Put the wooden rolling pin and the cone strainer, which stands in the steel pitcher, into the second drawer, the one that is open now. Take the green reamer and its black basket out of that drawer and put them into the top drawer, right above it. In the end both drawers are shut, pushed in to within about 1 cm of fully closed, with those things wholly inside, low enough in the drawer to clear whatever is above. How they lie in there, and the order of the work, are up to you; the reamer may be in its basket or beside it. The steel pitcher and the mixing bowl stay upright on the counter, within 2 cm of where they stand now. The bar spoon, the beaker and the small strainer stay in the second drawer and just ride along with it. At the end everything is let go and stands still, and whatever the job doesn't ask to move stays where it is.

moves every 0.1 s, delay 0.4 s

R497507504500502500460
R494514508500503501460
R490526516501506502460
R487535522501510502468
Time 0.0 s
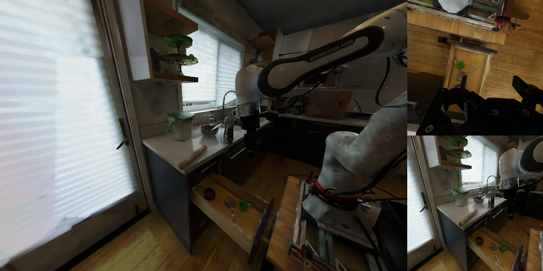C521 R555566361519597484450495414088e652471333

R489529519501509501478
R488531520501512501488
R486532521502515502500
R484537523503518503500
R489528517502514502500
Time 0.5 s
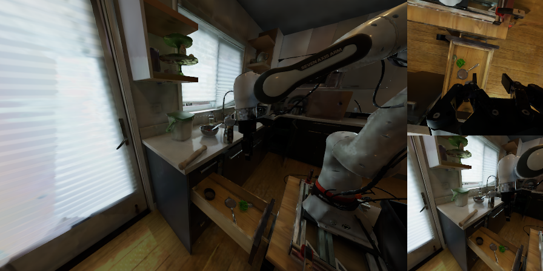C521 R553573365516597484446495416048e649470334

R489530517501514502500
R488531519501516503500
R485536522502518504500
R489529516501514502500
R489531516501515502500
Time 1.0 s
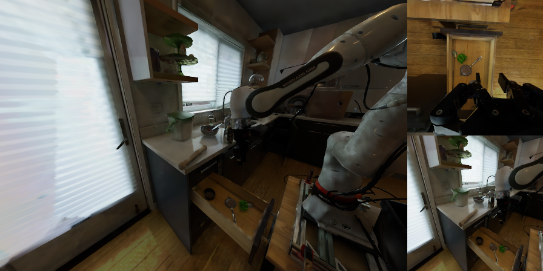C521 R548585372511598484434495425041e641469339

R488533517501516503500
R486538520501518503500
R490530515500514502500
R490533516500515502500
R488535517501516503500
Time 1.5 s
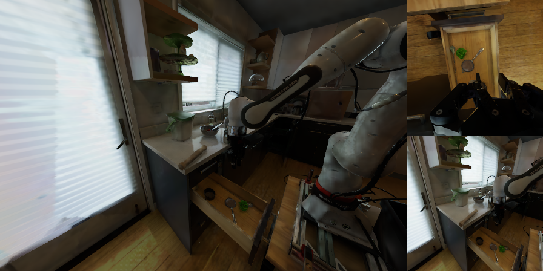C521 R544596379505599486423495436041e633469344

R487539520502519503500
R491531515501515502500
R491534515500515502500
R490536518501516502500
R488540521502518503500
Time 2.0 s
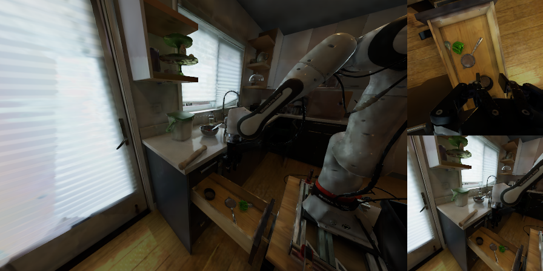C521 R540608386499599488413493451041e624471351

R491533517501514502500
R490535517501514501500
R487536519501515501500
R483540523502517502500
R485534519502514501500
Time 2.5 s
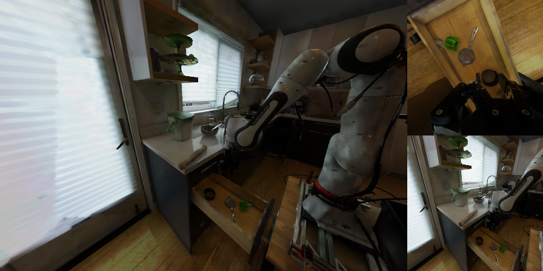C521 R537621392493599491406491467041e615474359

R483537519502514501500
R480538519502515501500
R478539521502515501500
R481534518502513501500
R482533516501511501500
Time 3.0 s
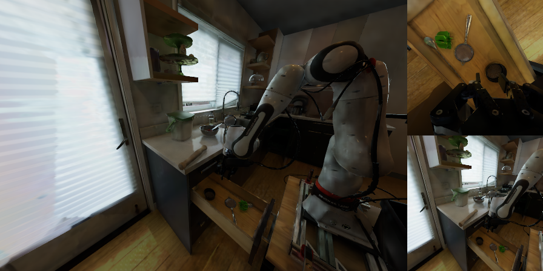C521 R535633398490599494402489484041e605480367

R484529513501509501500
R485525511501508501500
R487522510501507500500
R488518508501506500500
R489515507501506500500
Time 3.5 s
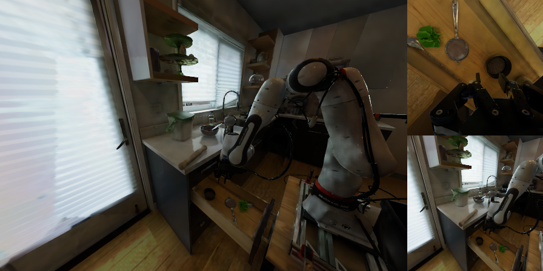C521 R531645403487599498401487499041e595489373

R490513506501505501500
R491512506501505501500
R492512506500505501500
R493512506500505500500
R493509505500504500500
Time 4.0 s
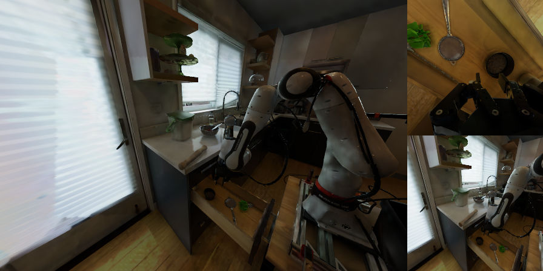C521 R528652405487599500401487505041e589494376

R494506504500504500500
R494504503500503500500
R495502502
R496502502
R496502502
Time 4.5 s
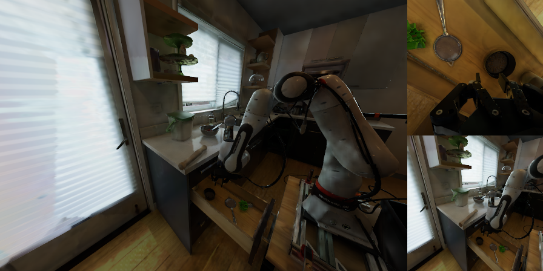C521 R527655406487599501401487508041e587497377

R497502502
R498501501
hold
hold
hold
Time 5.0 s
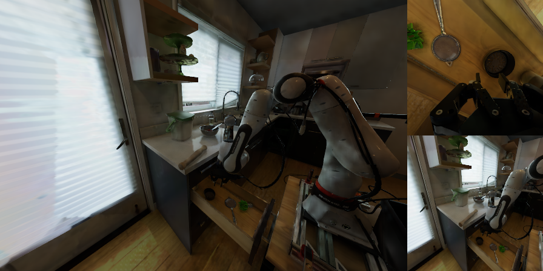C521 R526656407487599501401487509041e586498377

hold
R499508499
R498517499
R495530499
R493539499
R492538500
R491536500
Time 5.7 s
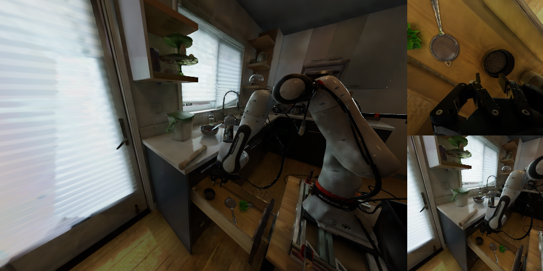C521 R525657407487599501401487510041e585499377

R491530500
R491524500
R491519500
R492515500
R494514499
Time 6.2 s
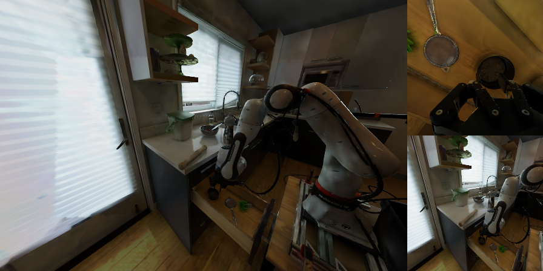C521 R525668407488599501401488510041e580508379

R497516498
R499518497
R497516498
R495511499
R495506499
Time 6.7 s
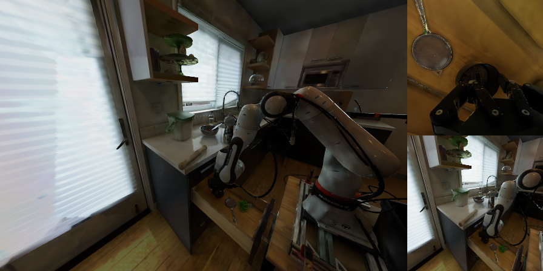C521 R523673407487599501401487510041e577513381

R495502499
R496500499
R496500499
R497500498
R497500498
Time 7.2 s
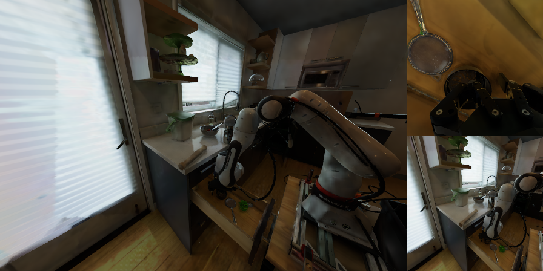C521 R523678407488599501401488510041e575517381

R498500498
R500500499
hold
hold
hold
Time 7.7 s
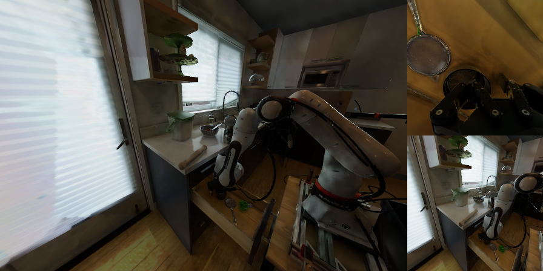C521 R522678407487599501401487510041e575517381

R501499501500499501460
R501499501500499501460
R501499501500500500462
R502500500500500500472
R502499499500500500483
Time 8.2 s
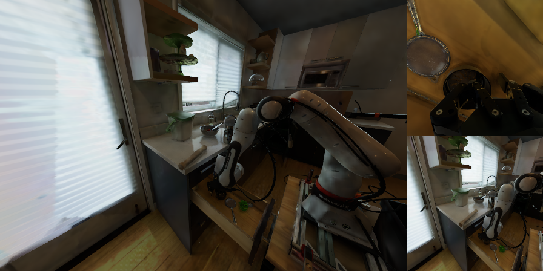C521 R522678406487599501401487510040e575517382

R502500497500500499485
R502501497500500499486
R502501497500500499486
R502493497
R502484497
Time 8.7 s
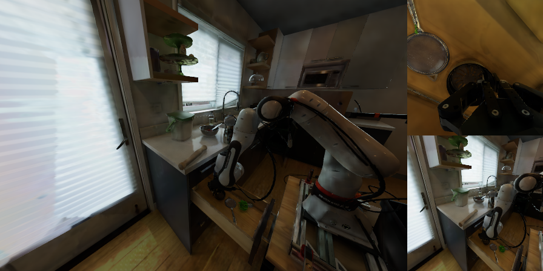C521 R521678408486599501402486510014e576517382

R502469496
R503455496500500499487
R516440492497502499490
R527429489495505499493
R538420488494507499494
R535435491495505499495
R539433491495505499495
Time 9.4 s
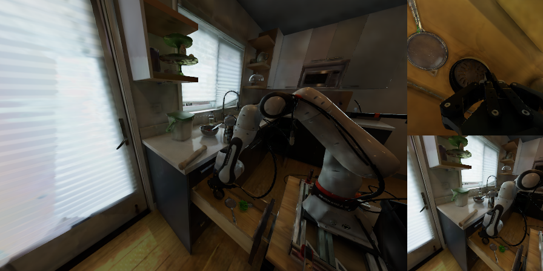C521 R520671408485599502402484510006e578512381

R530453492496504498495
R522468492497502498495
R514481493
R509489494
R506493495
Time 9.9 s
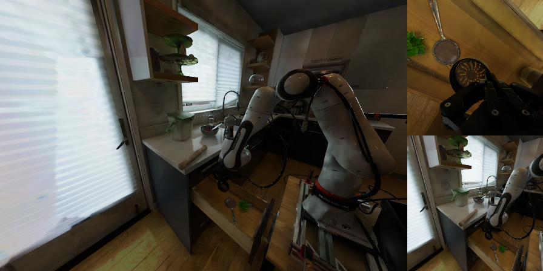C521 R528651407484599499403484518005e590495378

R505493497
R504493498
R502493499
R502495500
R501497500
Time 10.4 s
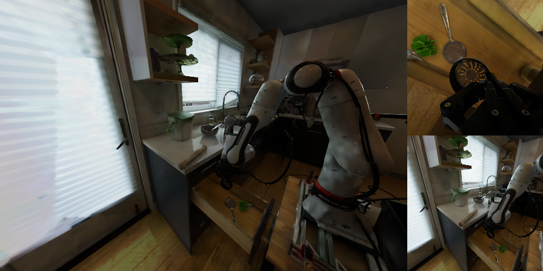C521 R532646405485599497403485519005e595489375

hold
hold
R499502500
R499502500
R499502501
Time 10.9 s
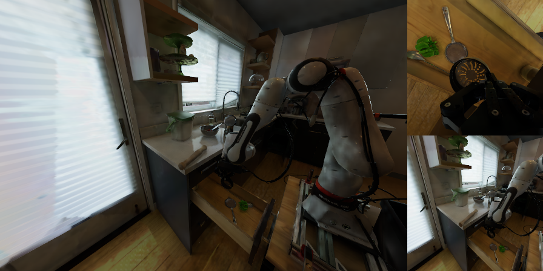C521 R533644405485599497403486519005e597487374

R499502501
R499502501
R499502501
R499502501
R501494501
R504486502500499501495
R509470502499498501495
R514456502499497501495
R520437504499496502495
R524422505500495502495
R526414508500497502495
R526410511
R521413518501502501495
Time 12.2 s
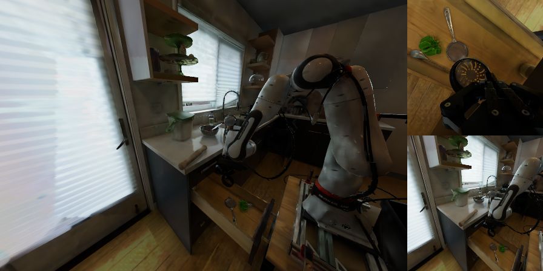C521 R534638406485599495403486520005e602484372

R517416525502504500495
R509425536503507499495
R500431545503510498495
R491447549503511497495
R485461549503511497495
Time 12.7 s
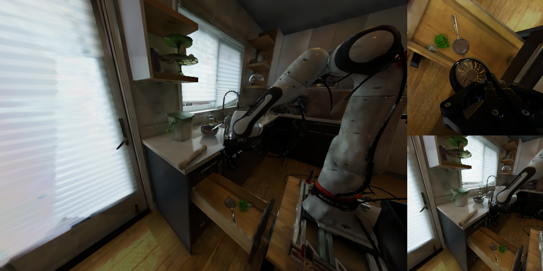C521 R540610411482598494404484521005e620473359

R482473548502511496495
R484484538502509496495
R481491541502510496495
R479495544502512496495
R476496550502513496495
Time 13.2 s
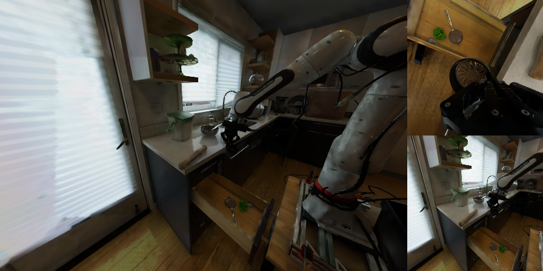C521 R539587425482598499407483533005e629470353

R479498543502511496495
R479509542502512496495
R479520541502513496495
R481524537502512496495
R485530529502508496495
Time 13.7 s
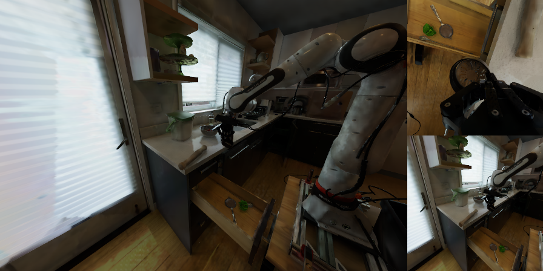C521 R533582437484599503412484546005e624472359

R488530522502504497495
R490528515503502499495
R491524512503501499495
R493519510503500499495
R494515509503499499495
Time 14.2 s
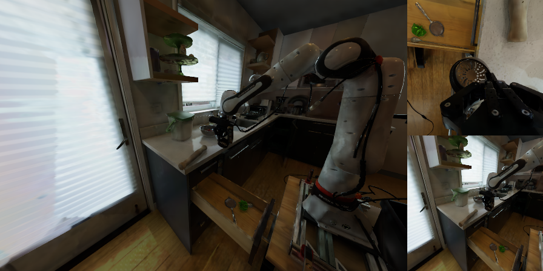C521 R529588447488599505419488558005e617476368

R494513509504499500495
R494512509504499500495
R495512508504499500495
R496513507503499499495
R496511506503499499495
